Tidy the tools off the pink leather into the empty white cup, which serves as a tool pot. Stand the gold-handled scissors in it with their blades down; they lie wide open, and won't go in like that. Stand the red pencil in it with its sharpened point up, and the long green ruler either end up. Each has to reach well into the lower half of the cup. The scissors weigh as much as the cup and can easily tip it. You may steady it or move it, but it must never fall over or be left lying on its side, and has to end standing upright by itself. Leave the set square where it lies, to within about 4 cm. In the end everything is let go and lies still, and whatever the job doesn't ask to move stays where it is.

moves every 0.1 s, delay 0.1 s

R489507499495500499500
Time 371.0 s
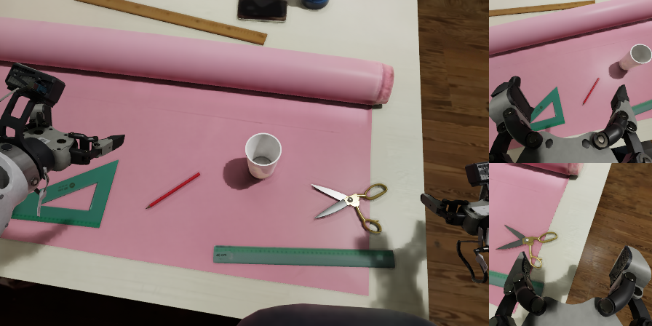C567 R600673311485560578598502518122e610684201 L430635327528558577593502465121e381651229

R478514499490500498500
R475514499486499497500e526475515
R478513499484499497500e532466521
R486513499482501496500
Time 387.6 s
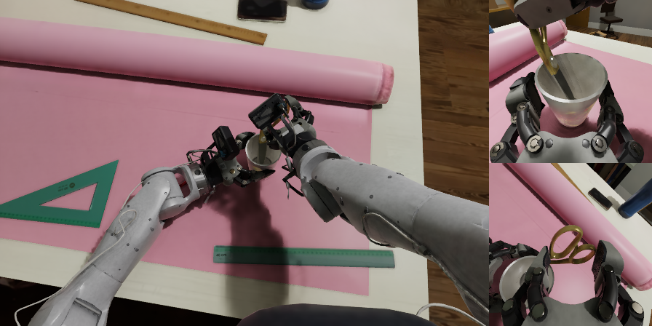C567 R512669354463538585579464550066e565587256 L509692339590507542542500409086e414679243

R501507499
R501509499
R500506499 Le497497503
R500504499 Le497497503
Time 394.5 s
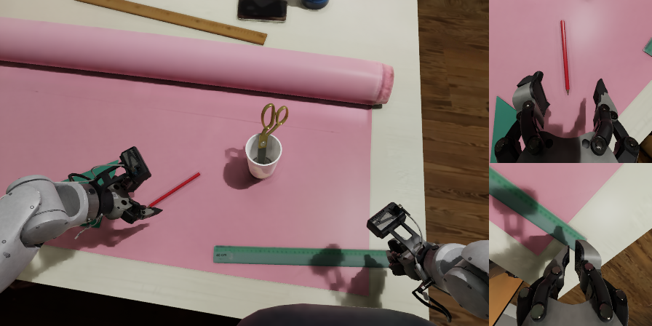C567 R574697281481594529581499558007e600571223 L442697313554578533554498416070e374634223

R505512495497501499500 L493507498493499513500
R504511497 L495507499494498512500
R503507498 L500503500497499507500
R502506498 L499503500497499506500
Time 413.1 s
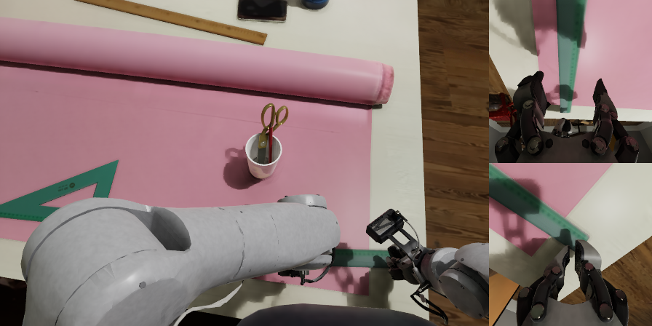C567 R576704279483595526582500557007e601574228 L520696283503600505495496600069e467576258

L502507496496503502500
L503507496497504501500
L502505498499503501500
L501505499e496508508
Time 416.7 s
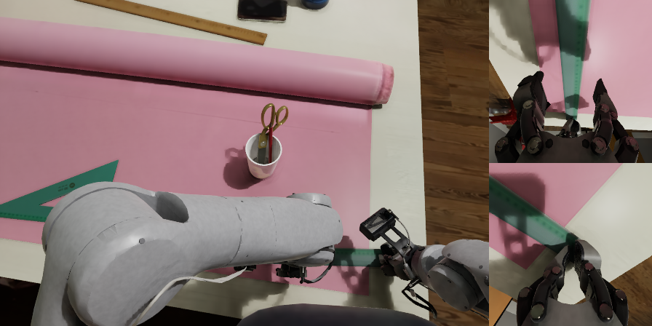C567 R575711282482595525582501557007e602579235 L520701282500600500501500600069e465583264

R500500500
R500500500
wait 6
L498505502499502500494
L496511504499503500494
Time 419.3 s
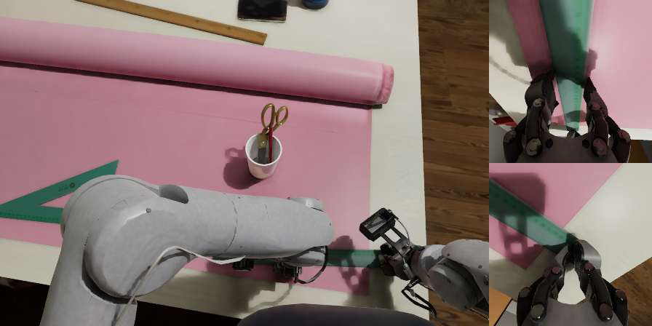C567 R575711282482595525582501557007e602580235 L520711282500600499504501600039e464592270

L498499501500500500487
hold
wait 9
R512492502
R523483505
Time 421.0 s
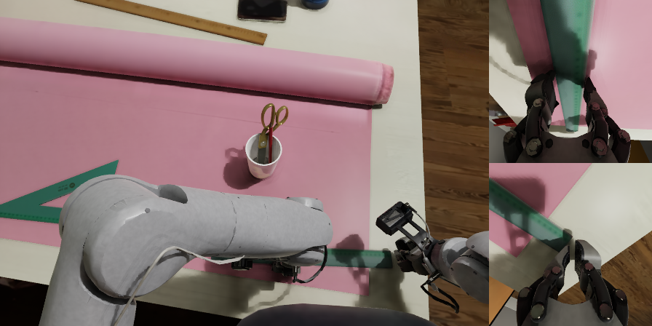C567 R583705284481595524582502558007e603577230 L519711282500600499504501600039e463592270

R523487513 L501490501e493499502
R524485513e508501490 L501480501e489493500
R524484515e508501490 L502470501
R518486512 L501465502501500499490
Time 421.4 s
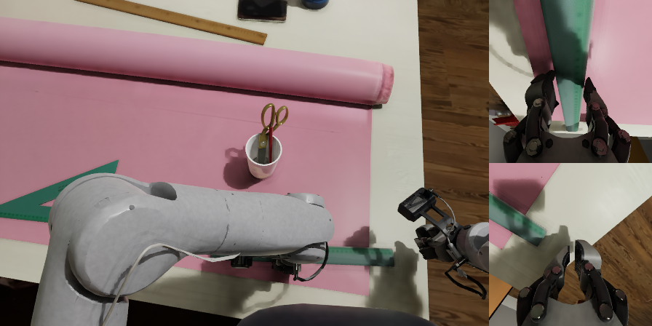C567 R593700289482595524582501558007e605576227 L519706283500600499504501600039e460590270

R515489509 L501465504501499498490
R514490507 L500465504501499495490
R512490506 L499464506502498493490
R511490506 L499463507502498493490
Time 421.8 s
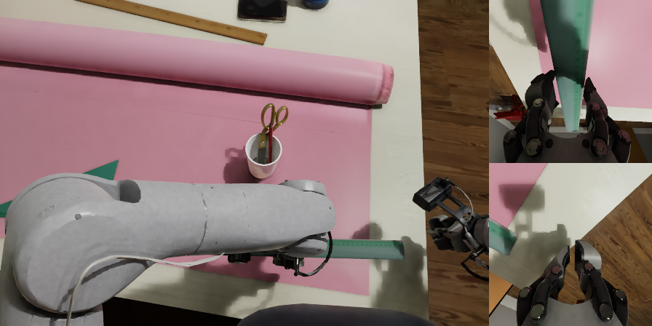C567 R598695293481595525582501558007e606576225 L518692284504600500503499600039e454582267

R508493504 L501476504502499495490
R507493504 L500476506502498493490
R507492503 L498470507503497491490
R509490504 L498463511504497489490
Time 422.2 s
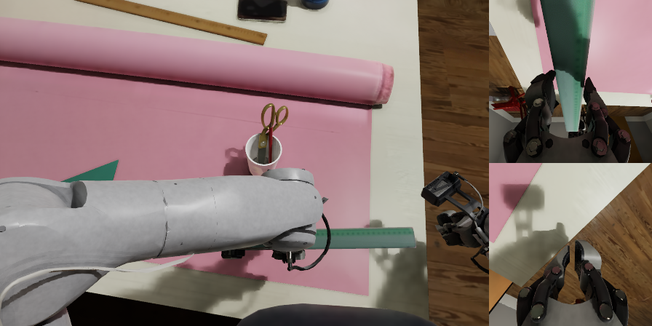C567 R601692295482595524582501558007e606576224 L518680287513599504499496600039e445577263

R506493503 L499476506502498492490
R505493503 L498477508502498492490
R505493502 L497471511503497490490
R506491503 L497465515504496489490
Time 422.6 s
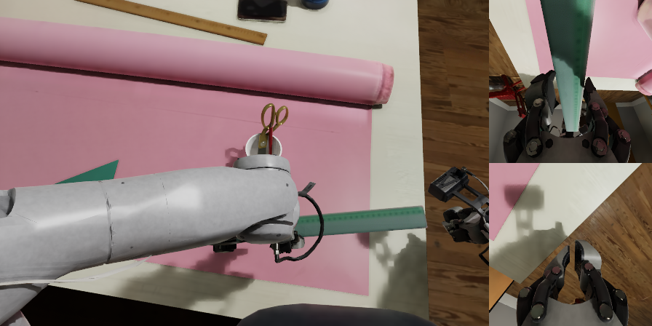C567 R603689296482595525582501558007e606575223 L516669290526596508495493600039e434574259

R504494502 L498476509502498493490
R504494502 L497477510502498492490e477503495
R504492501 L496472514503497489490e471506494
R505491502 L495467518504497488490
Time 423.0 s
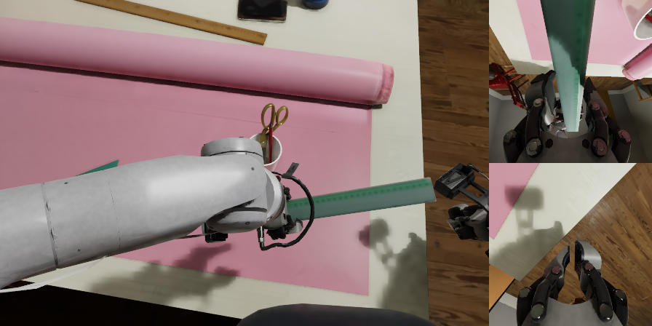C567 R605687296481595525582501558007e606575223 L515658295537592513490490599039e423573256

R503494502 L498479510502498493490
R503494501 L497480512502497491490
R503493500e503500494 L496474517504497487490
R504492501e503500494 L494473518504496488490
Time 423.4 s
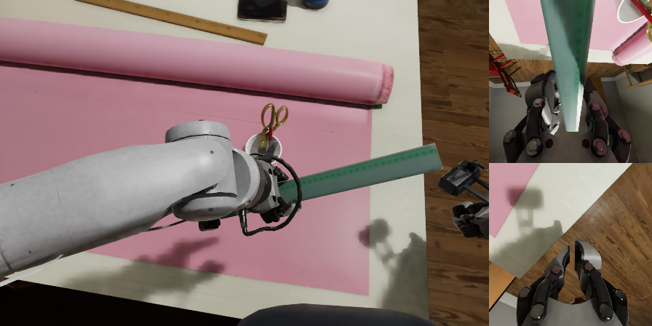C567 R606685297482595524582501557007e606574222 L513648301550585519484487598039e414575252

R502492502 L493476517503496487490
R501491502 L493474520504496484490
R501493501 L494482515503496489490
R500496501 L494485514503496489490
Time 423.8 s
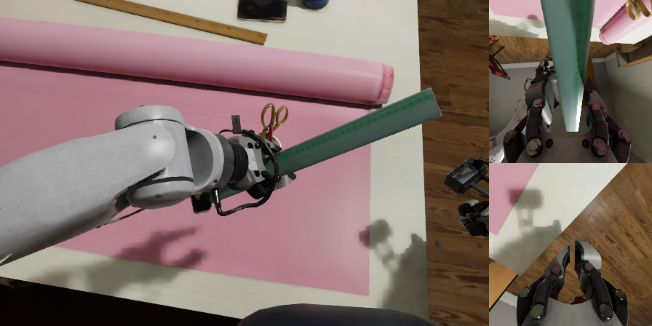C567 R607682297482595525582501557007e606574220 L510637309564572527476485596039e404580249

L494481518504495484490
L491480522504494482490
L492484519504495482490
L492486518505494482490
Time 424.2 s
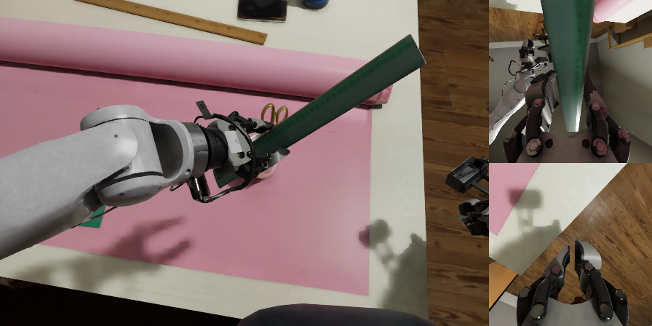C567 R607681297482595525582501557007e606574220 L508628316576554537466485593039e396586246

L492489517504494482490
L494491515504495482490
L493493516504494483490e493511499
L494496514504494483490e496508501
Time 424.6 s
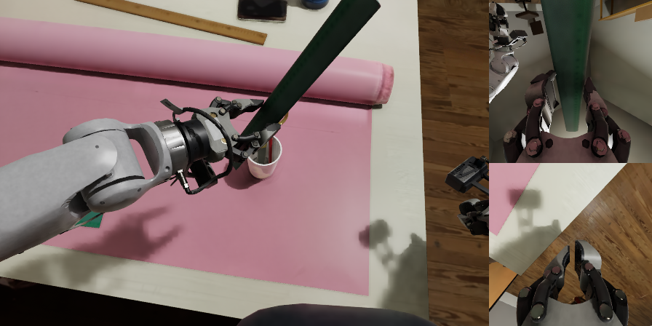C567 R607681297482595525582501557007e606573220 L505622324584528547455488588039e390593245

L494497513504495483490
L495499511504495482490
L495501511503495484490
L498504505501497491490e505499506
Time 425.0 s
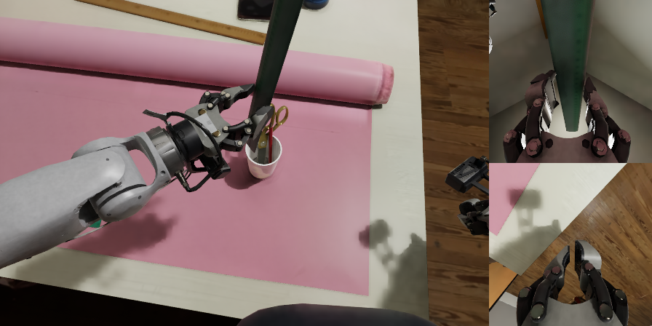C567 R607681297482595525582501557007e606573220 L503619329584502555445494584039e389597247

L498503505501498493490e507495506
L499501505503498493490
L497503507502497493490
L498504504500499495490
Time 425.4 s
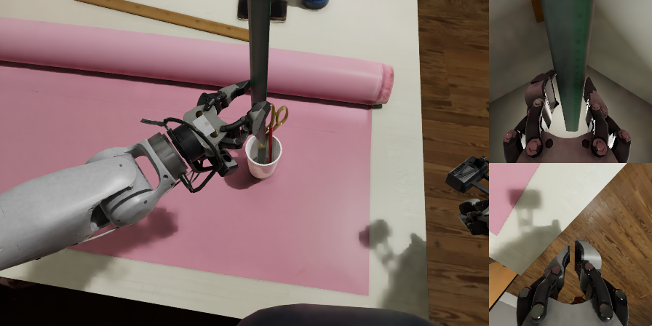C567 R607681297482595525582501557007e606573220 L501619331581490558442498581039e391598249

L499505503e508491504
L500505503501499499490e510488505
L500506503501499500490
L500503502
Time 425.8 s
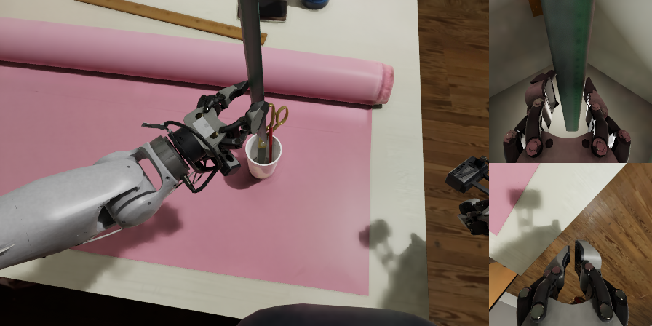C567 R607681297482595525582501557007e606573220 L501620332580486558441499581039e393596251

L499501502
hold
hold
hold
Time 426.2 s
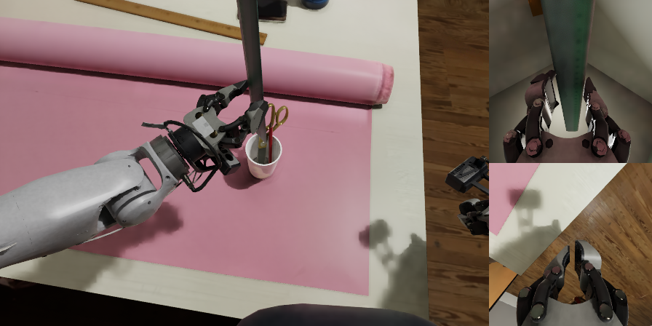C567 R607681297482595525582501557007e606573220 L501621333580486558441499581039e393597252

hold
L499516500
L498531501
L498530501
L499529501499500499490e515498513
L500532501e520497517
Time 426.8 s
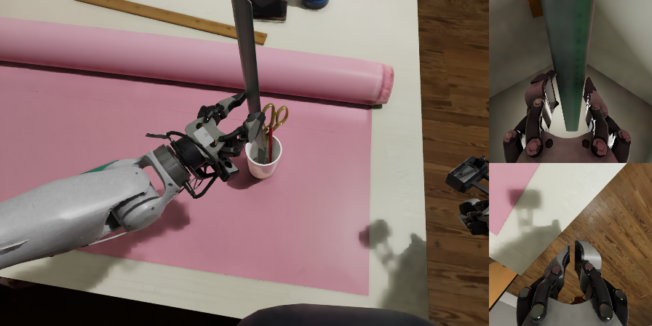C567 R607681297482595525582501557007e606573220 L500630333580485558441500581039e395599255

L500528501
L500525501
L500527501
L500532500e521501516
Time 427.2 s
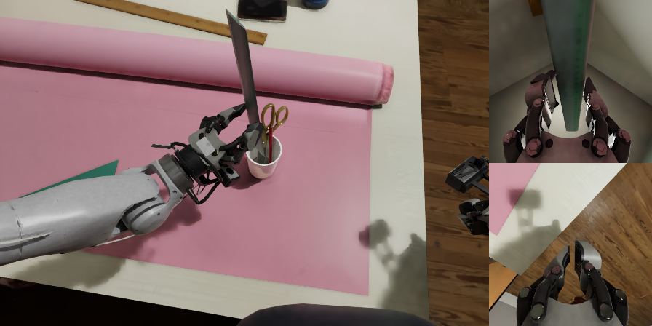C567 R607681297482595525582501557007e606573220 L500640334580485558441501581039e401599261

L500529500e525497516
L501526499
L500523500
L500522500e518504511
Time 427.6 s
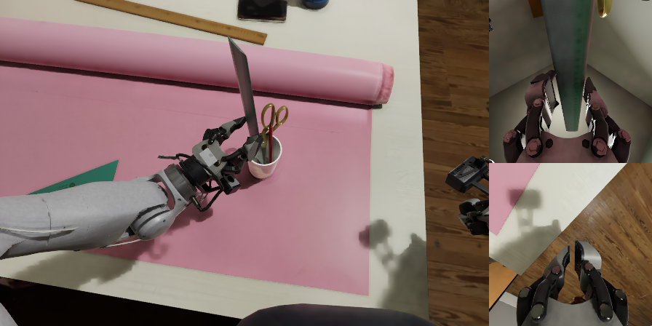C567 R607681297482595525582501557007e606573220 L500651334580485558441501581039e408601266

L501520500e521501512
L502518499
L500515500
L500509500
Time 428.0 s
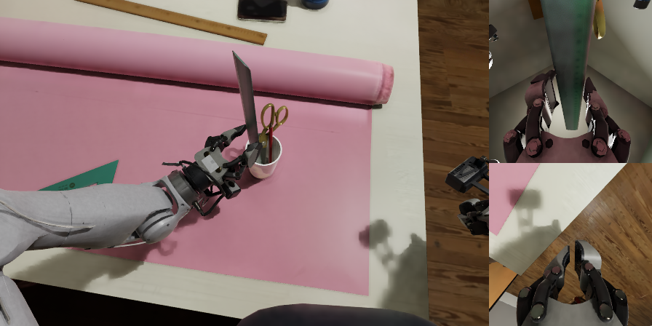C567 R607681297482595525582501557007e606573220 L500658334580485558441501581039e414603270

L500507500e513499505
L500507500e514498505
L501508499
L500504500
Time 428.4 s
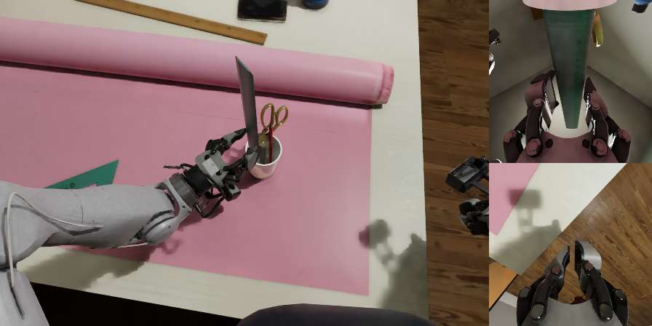C567 R607681297482595525582501557007e606573220 L500662333580485558441501581038e417604272

L500505500
L500506500
L501506500
L501503500
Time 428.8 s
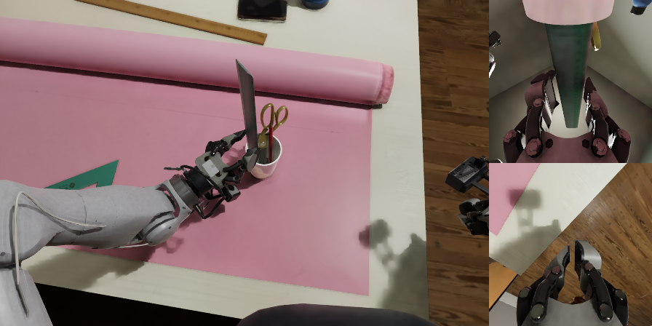C567 R607681297482595525582501557007e606573220 L500664334580485558441501581038e417605273

hold
hold
hold
L501500500501500500526
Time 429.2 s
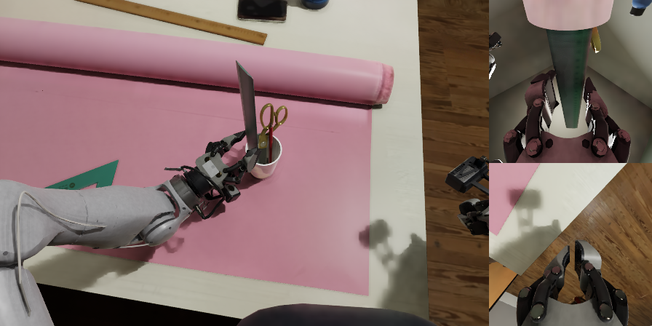C567 R607681297482595525582501557007e606573220 L500664334580486558441501581038e418606273

L500500500501500500526
L500500500500500500519
hold
hold
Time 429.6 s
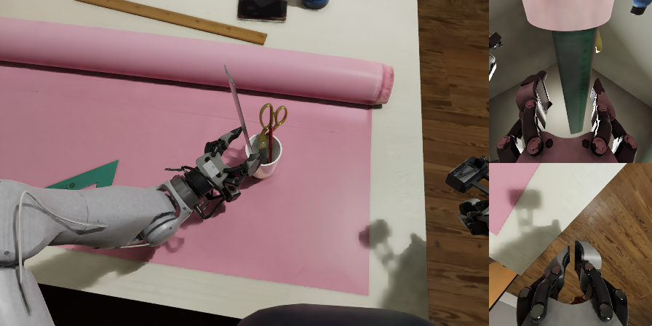C567 R607681297482595525582501557007e606573220 L500664334580485558441500581062e418606273

hold
hold
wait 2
L488490491
L475481482
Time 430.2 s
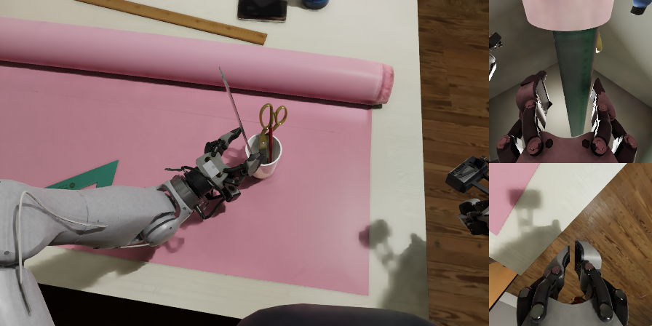C567 R607681297482595525582501557007e606573220 L500664333580485558441500581062e416604272

L464472478
L461468475
L466464478e480462467
L473463483e488462467
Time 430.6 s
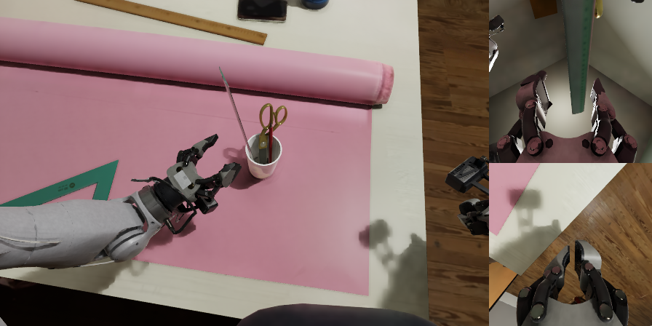C567 R607681297482595525582501557007e606573220 L487653323580485558441501581062e407594263

L486476491
L494492498
hold
hold
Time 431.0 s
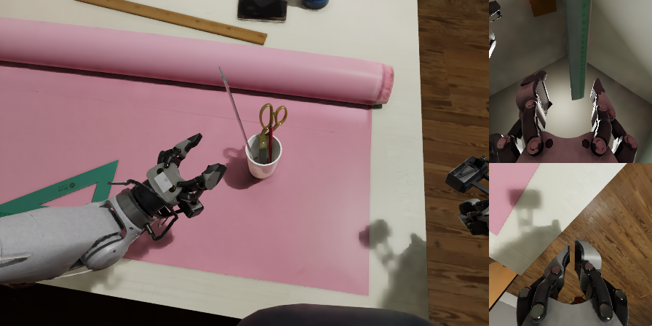C567 R607681297482595525582501557007e606573220 L482645320580485558441500581062e404586255

hold
hold
hold
hold
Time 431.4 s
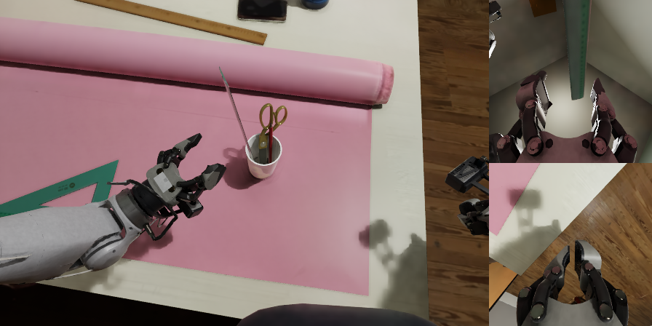C567 R607681297482595525582501557007e606573220 L481645320580485558441500581062e404586255

hold
hold
hold
hold
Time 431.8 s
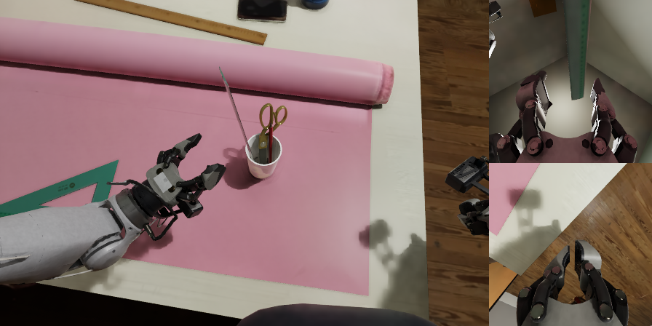C567 R607681297482595525582501557007e606573220 L481645320580485558441500581062e404586255

hold
hold
hold
hold
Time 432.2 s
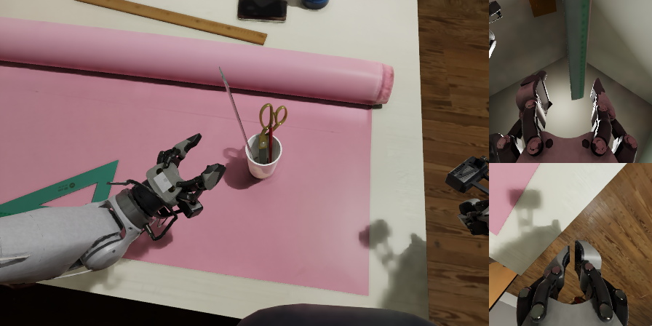C567 R607681297482595525582501557007e606573220 L481645320580485558441500581062e404586255

done
